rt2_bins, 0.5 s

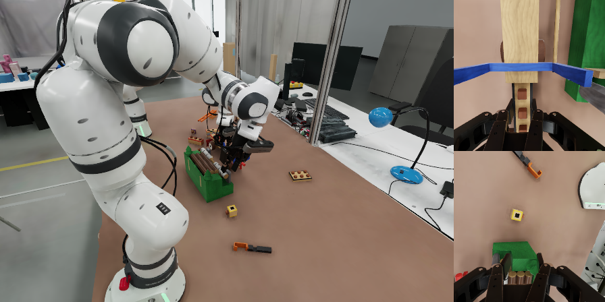R 310 -292 201, -36 10 -93, -91 -26 32, 50. L 419 46 75, -5 4 -100, -98 -17 4, 32. Camera 53 -936 716, 30 79 -53, 93 -36 0

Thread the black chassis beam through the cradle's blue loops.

0 128 128 128 128 128 128 110 128 128 127 128 131 127 254
